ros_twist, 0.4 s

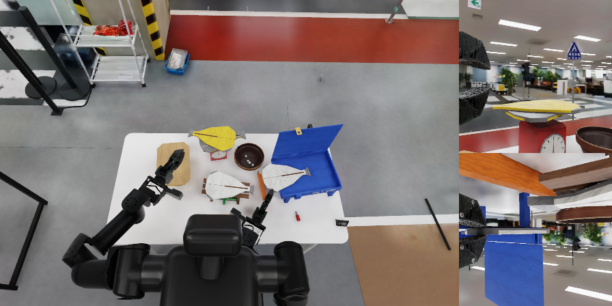R 420 -272 100, 87 -50 0, 0 0 100, 9. L 560 168 238, 87 -50 1, 0 -1 -100, 25. Camera -88 -32 1374, 49 -2 -87, 0 -100 2

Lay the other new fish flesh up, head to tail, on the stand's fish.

right_twist: {linear: {x: -0.001, y: 0.000, z: 0.114}, angular: {x: 0.00, y: 0.00, z: -0.01}}
right_gripper: {position: 0.000}
left_twist: {linear: {x: 0.000, y: 0.000, z: 0.000}, angular: {x: 0.00, y: 0.00, z: 0.00}}
left_gripper: {position: 0.026}
